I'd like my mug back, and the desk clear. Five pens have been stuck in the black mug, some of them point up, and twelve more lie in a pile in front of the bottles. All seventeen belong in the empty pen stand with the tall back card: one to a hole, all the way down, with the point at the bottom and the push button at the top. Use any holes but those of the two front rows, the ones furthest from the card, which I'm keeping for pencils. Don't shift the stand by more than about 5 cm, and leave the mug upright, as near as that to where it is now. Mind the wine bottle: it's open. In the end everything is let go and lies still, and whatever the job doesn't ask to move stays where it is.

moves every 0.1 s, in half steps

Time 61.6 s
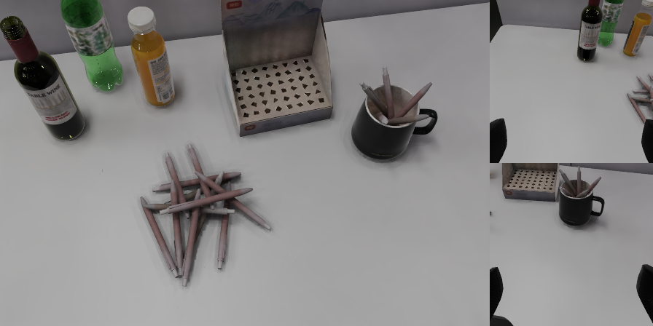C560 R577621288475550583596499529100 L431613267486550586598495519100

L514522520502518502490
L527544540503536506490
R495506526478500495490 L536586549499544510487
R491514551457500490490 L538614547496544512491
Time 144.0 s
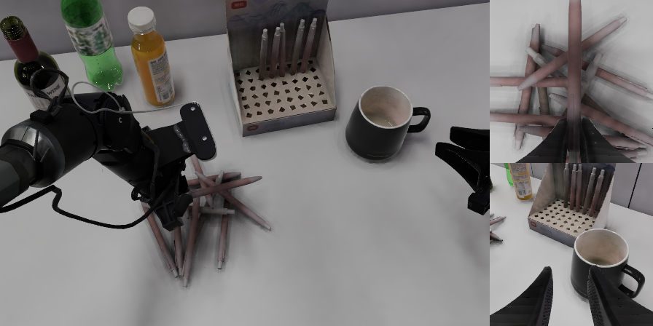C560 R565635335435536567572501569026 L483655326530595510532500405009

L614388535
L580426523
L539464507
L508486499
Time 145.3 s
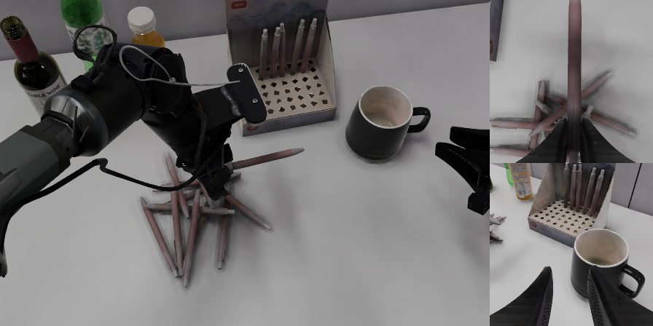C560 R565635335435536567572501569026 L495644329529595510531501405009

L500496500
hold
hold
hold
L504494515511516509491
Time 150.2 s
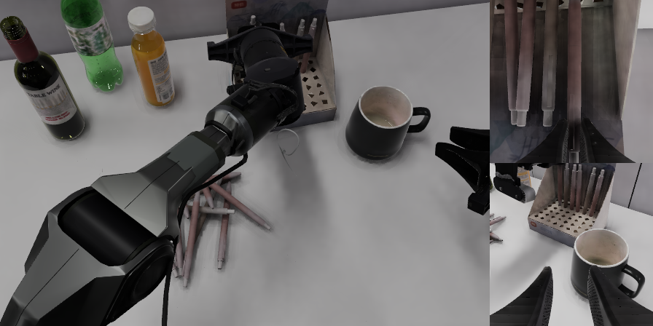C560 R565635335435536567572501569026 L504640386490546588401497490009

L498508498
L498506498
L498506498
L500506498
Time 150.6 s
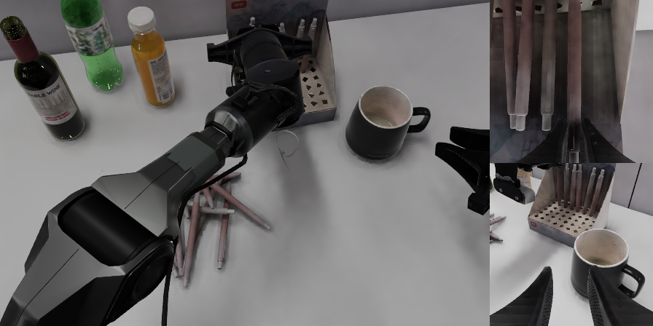C560 R565635335435536567572501569026 L504641386489546588401496490009

hold
hold
hold
L500510498
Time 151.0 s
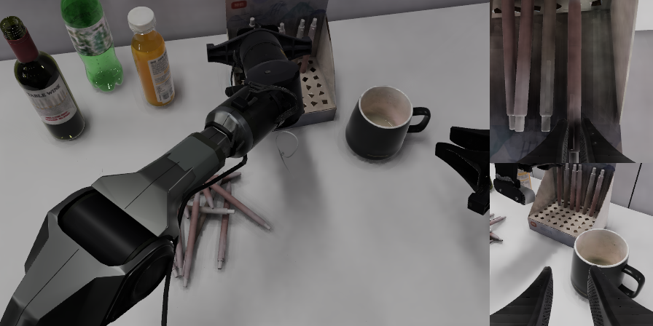C560 R565635335435536567572501569026 L504641386489546588401496490009

L500516498
L502522498
L502524500
L502524500
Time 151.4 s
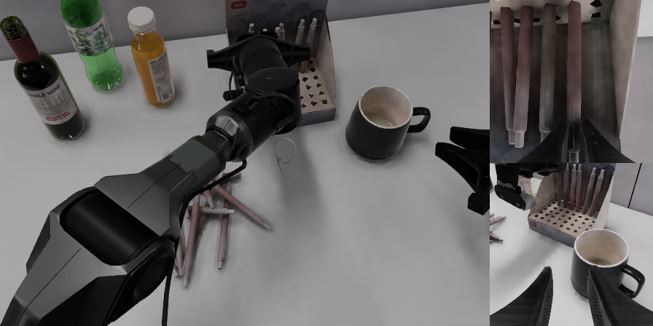C560 R565635335435536567572501569026 L504644385489546588401496490009

L502524500
L502516500498500500514
L500508500498500500508
L500502500500500500505
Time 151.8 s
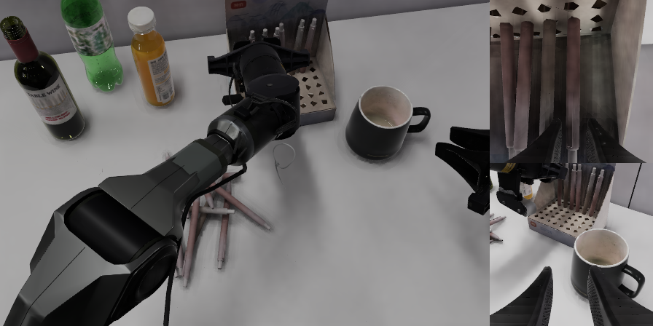C560 R565635335435536567572501569026 L504647385489546588401496490018

hold
hold
hold
L502496482
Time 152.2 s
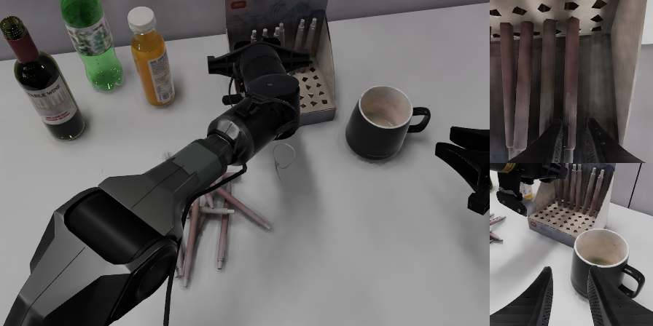C560 R565635335435536567572501569026 L504647385489546588401496490017

L505492464
L509492418490488487500
L512486380480476471500
L508498348466454455500
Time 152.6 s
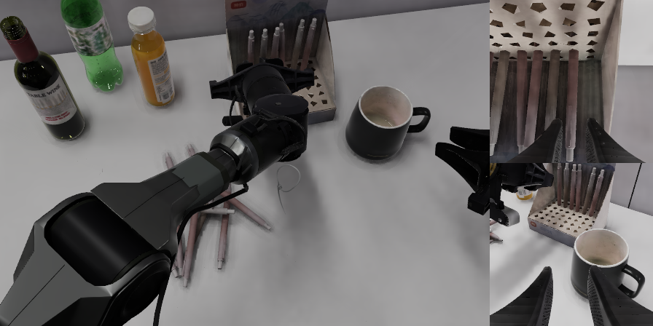C560 R565635335435536567572501569026 L505648372487554583401502483017

L500514331455440446500
L493530324445430444500
L489538321440426448500
L491534337441430458500
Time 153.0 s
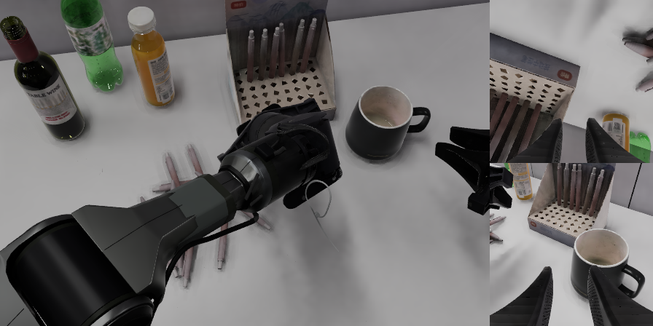C560 R565635335435536567572501569026 L505652344479579558418518445017

L493530356446438467500
L495528384459454476500
L496526407470468484500
L498524441483482492500
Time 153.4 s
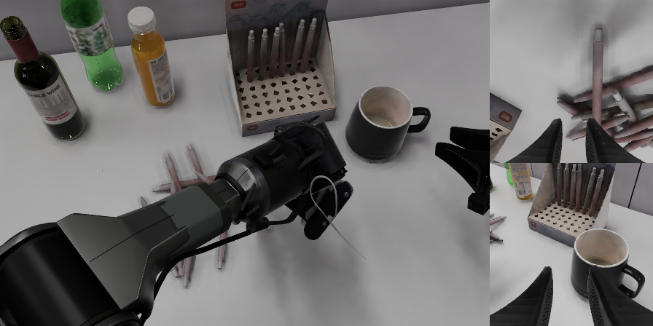C560 R565635335435536567572501569026 L504656327478591534437513424017

L500522466490492497500
L502512482
L503504490
L505500491
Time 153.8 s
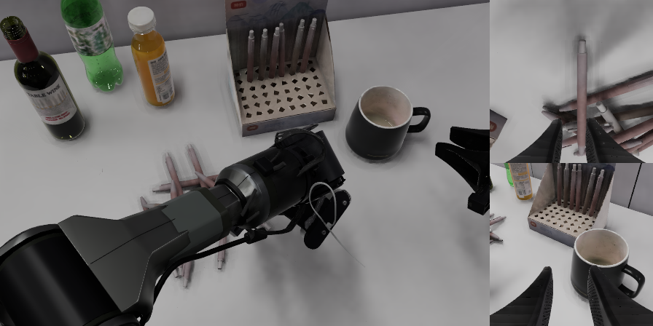C560 R565635335435536567572501569026 L504658325477592531438511422017

L505500491
L503500492
L503500492
L503500494
L503498496
L502498498
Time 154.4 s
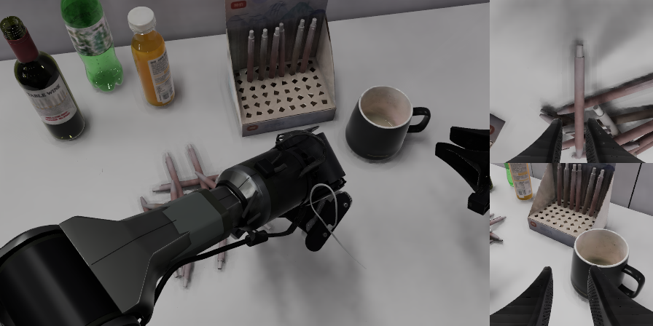C560 R565635335435536567572501569026 L504659324477592531439510422017

hold
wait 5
L504530497504500499500
L507560493508500499500
L508574497510500499500
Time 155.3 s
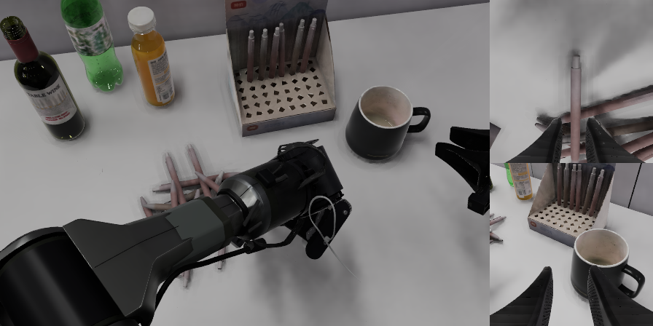C560 R565635335435536567572501569026 L505663323478592532440513421017

L505572505510500499500
L498562512506500501500
L494552515
L494540515
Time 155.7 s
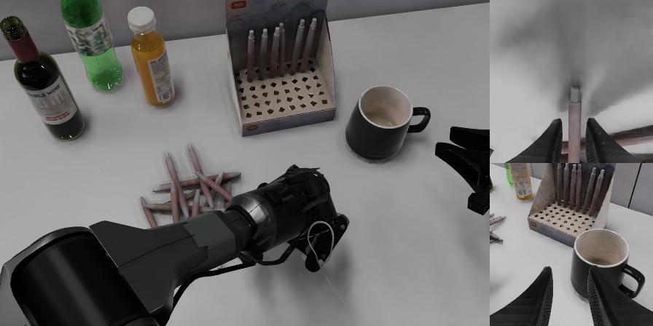C560 R565635335435536567572501569026 L505671323479591535440516422017

L490532515
L488524513
L489518509
L491514507
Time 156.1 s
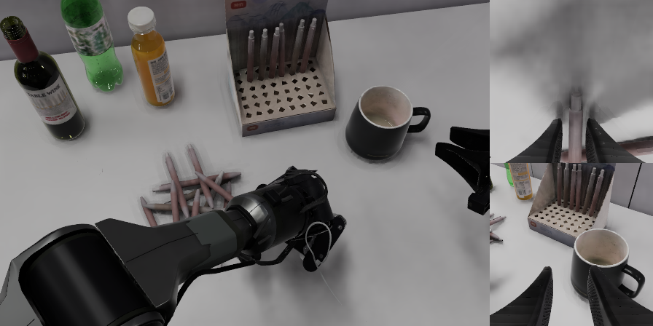C560 R565635335435536567572501569026 L505673324479591535440517422017

L491512507
L491512507
L491512507499500504483
L493510505500500502483
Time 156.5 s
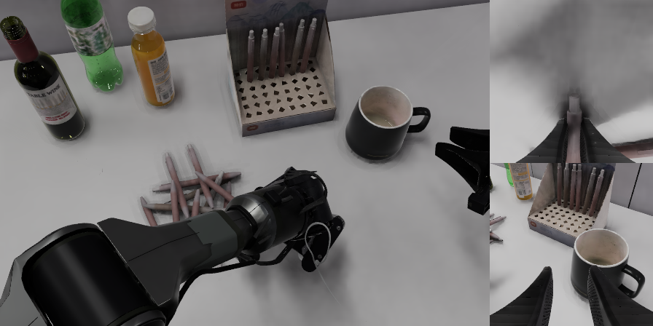C560 R565635335435536567572501569026 L505674324479591535440516422009

L496506503500500502492
L498506502500500502492
L498504502500500502492
L498482500
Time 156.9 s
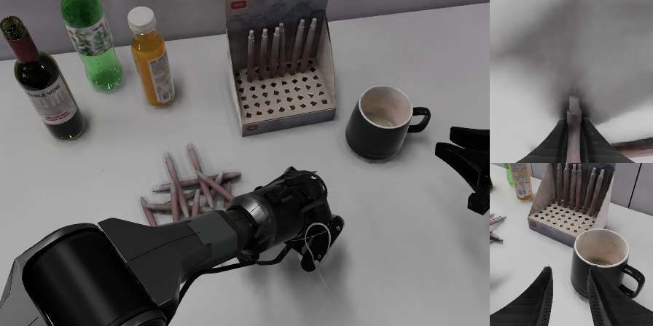C560 R565635335435536567572501569026 L505674324479591536439516422009

L498458500
L516422504503504496492
L531390510503506490492
L568376521506510485492
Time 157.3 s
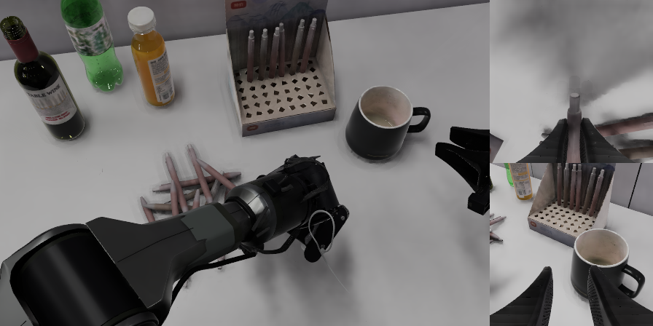C560 R565635335435536567572501569026 L506666327480591537438517423009

L598384525506512483492
L575420512504510486492
L543460496501508494492
L514488488
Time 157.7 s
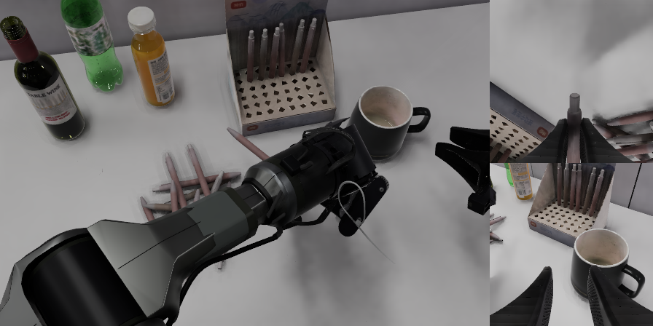C560 R565635335435536567572501569026 L517655330488591541436524427009

L505492491
L507488491
L507488491
L507488493
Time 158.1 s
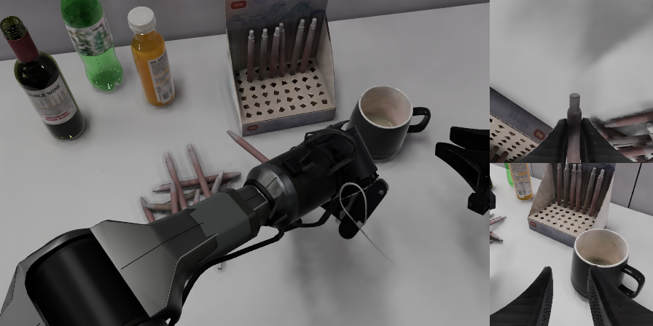C560 R565635335435536567572501569026 L517655329487591540436523427009

L507488495
L504488499
L502490500
L500492502
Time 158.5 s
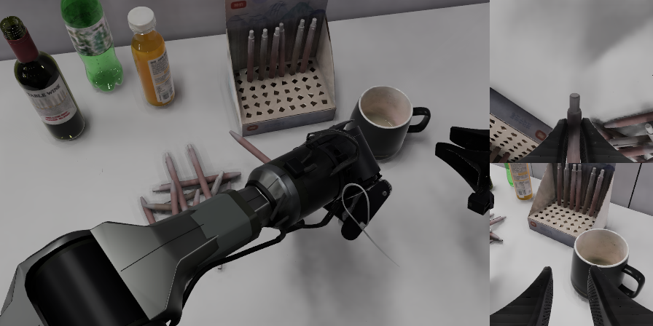C560 R565635335435536567572501569026 L517654329488591540436523427009

L500494502
hold
hold
hold
L504492513499490480492
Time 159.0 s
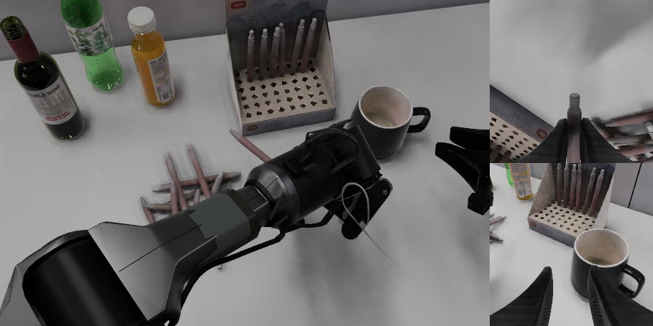C560 R565635335435536567572501569026 L518654329488591540436524427009

L509484527499482460492
L516472546501470432492
L518466565501458413492
L521464573501450403492
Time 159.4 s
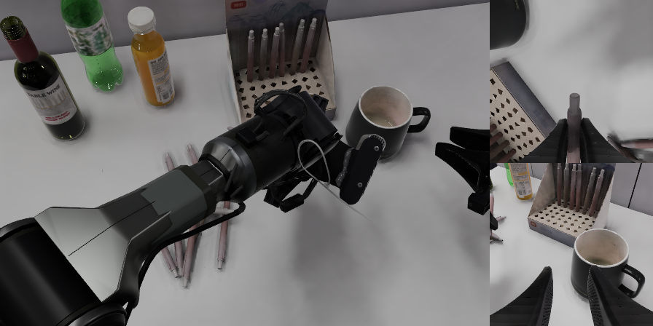C560 R565635335435536567572501569026 L520648336514590540461542418009

L523460574501446401492
L520458575503442402492
L522454576505440402492
L522450580507438402492
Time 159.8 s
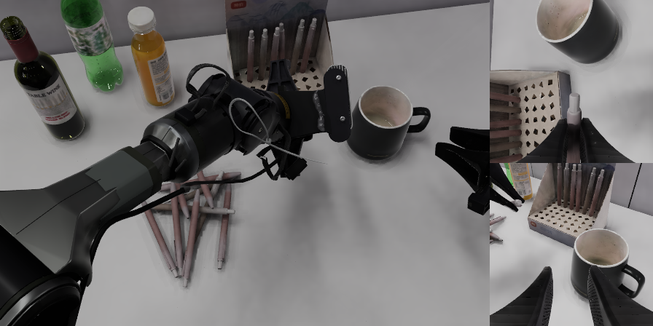C560 R565635335435536567572501569026 L524642348544573552514551415009

L517448583509436402492
L515450587510434405492
L510456590512432405492
L504476593514432409492
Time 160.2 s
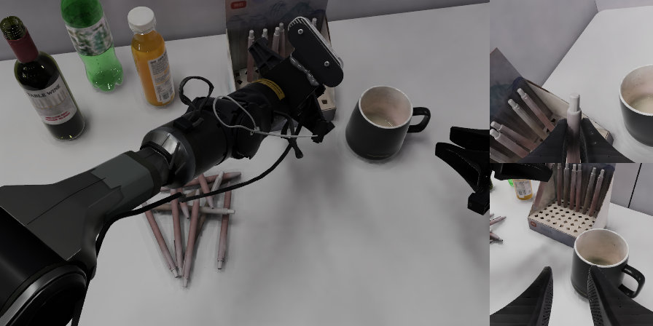C560 R565635335435536567572501569026 L527632362552542574566535433009

L502492593516430411492
L504504593519436420492
L500510593520442428492
L495518584514462453492
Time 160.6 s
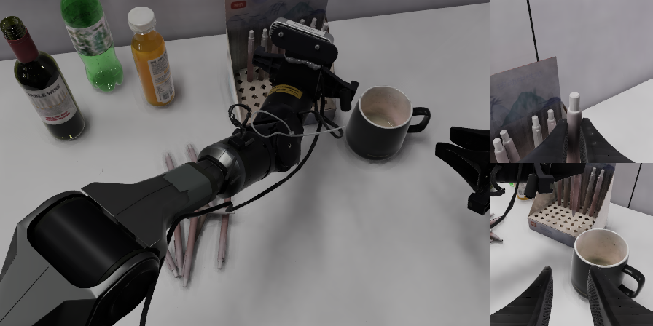C560 R565635335435536567572501569026 L529633377536515592593507463009

L492524576507478477492
L493522556503490492492
L490518543
L490516527
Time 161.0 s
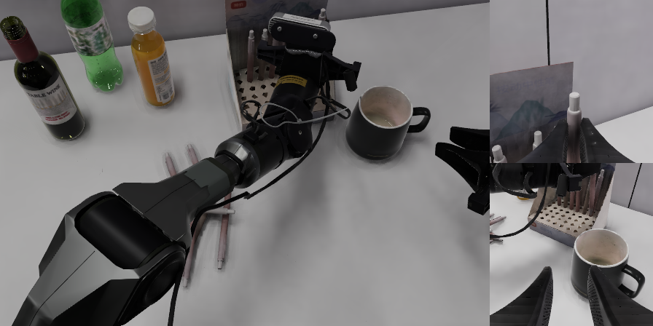C560 R565635335435536567572501569026 L529635386531510594595500469009

L490516517
L491514507
L493514505
L493514505
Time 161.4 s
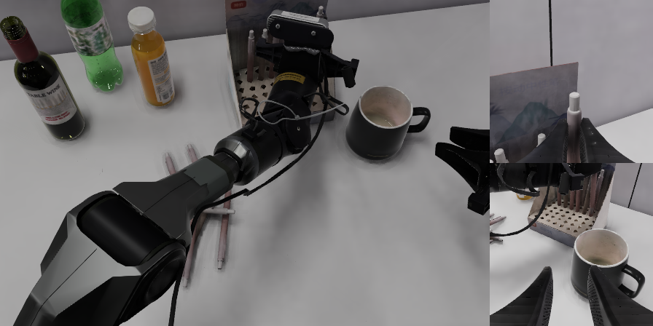C560 R565635335435536567572501569026 L529635387531511595595500469009

L493514505
L493512505
L494506503
L496500503
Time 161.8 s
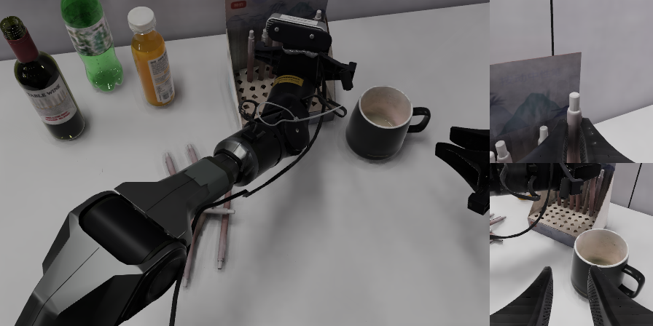C560 R565635335435536567572501569026 L529637387530512595595501469009

L498496502
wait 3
L496500497
L497502494
L495504491
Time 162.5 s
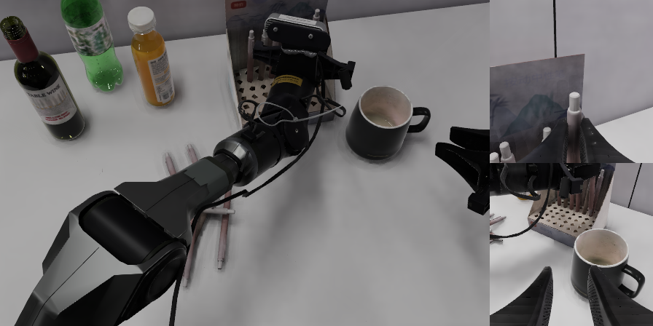C560 R565635335435536567572501569026 L528638387529511595595501470009

L493506489
L497504492
L499500494
L501498496
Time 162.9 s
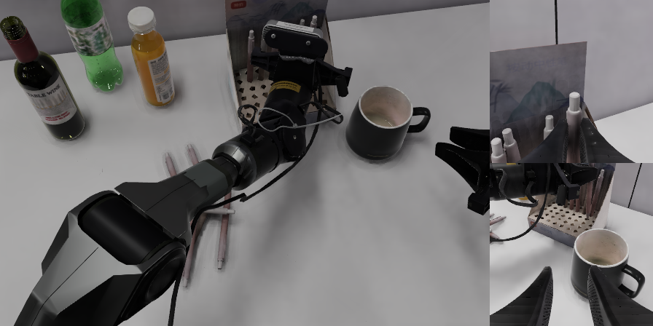C560 R565635335435536567572501569026 L527639386529511595595501470009

L501502496
L501506496
L501512496
L501516496
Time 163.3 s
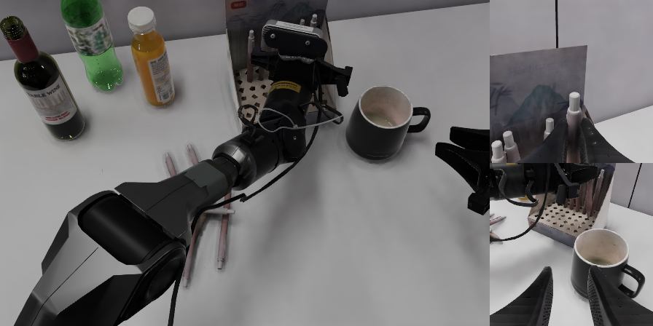C560 R565635335435536567572501569026 L527639386529510595596501470009

L501520496
L501520496
L501518496
L501514496
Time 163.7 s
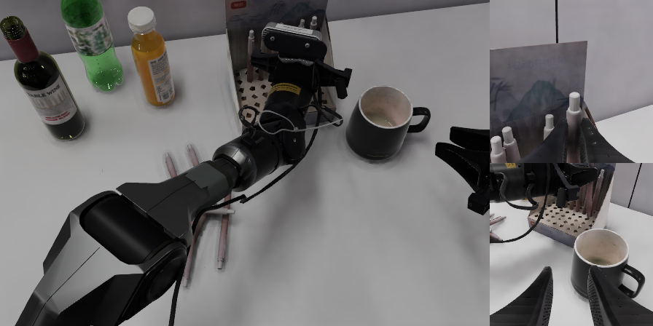C560 R565635335435536567572501569026 L527640386529510595595501470009

L501512496
L501510496
L500506498
hold
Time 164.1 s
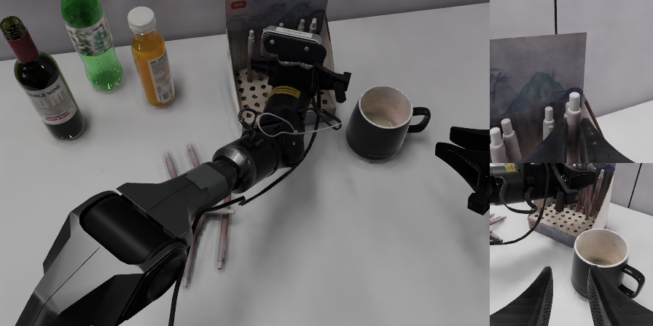C560 R565635335435536567572501569026 L527641386530511595595501470009

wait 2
L500508500
L500514502
L500522502498500502492
L500524502
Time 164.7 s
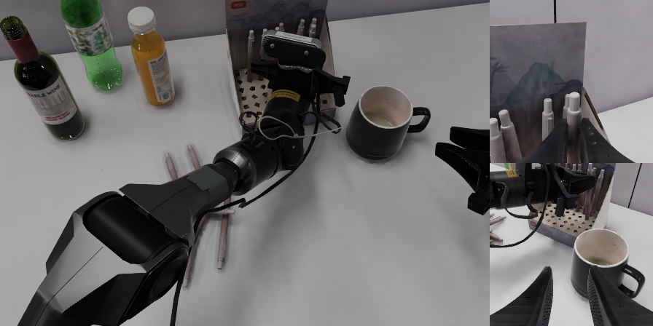C560 R565635335435536567572501569026 L527644386530512595595501470009

L499522504496500501492
L499520504
L499512504498500500514
L501504504498500500509
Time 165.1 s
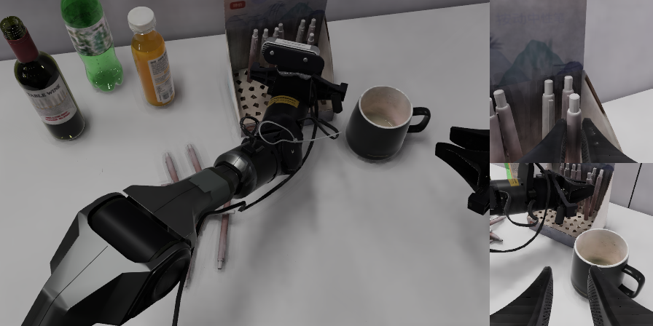C560 R565635335435536567572501569026 L527648385530514595595502470015

L501498504500500500505
L501494504
L502494502
L502494502
L496494485
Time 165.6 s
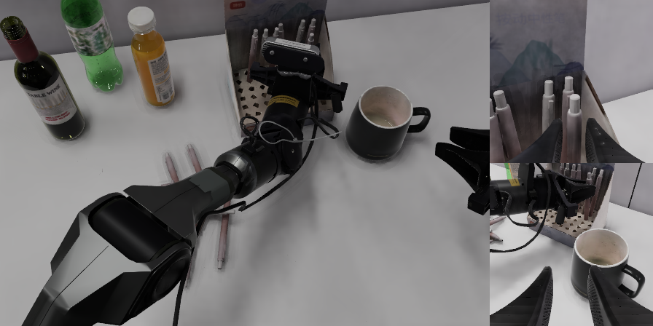C560 R565635335435536567572501569026 L527648386530514595595502470017

L490496466
L480500439495512522500
L476494418495522542500
L474492408493538568500
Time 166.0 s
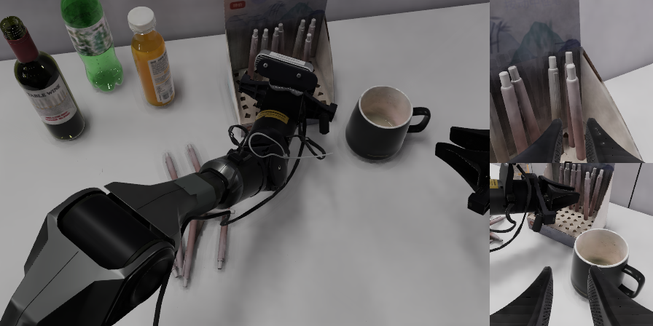C560 R565635335435536567572501569026 L523649376534522592592513463017

L470496409493548586500
L466506409495556596500
L461514410497560596500
L460518408499564597500
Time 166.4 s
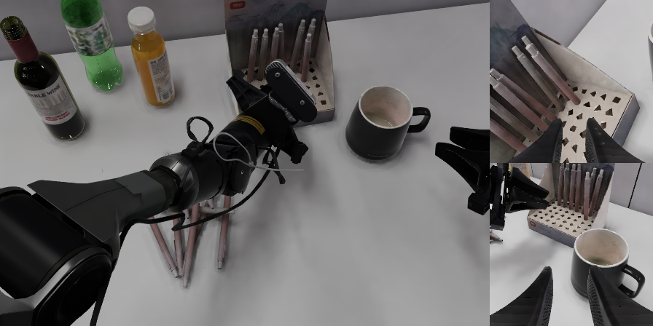C560 R565635335435536567572501569026 L517649362544545578559551437017

L458520408502566595500
L458520406504568593500
L456520405504570591500
L456520405506574590500
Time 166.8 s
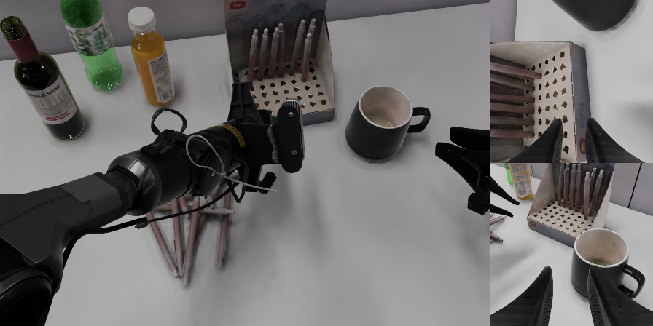C560 R565635335435536567572501569026 L511651348543566561500568427017

L454520407507574588500
L454520407505578585500
L456520407505578585500
L458518406503582583500
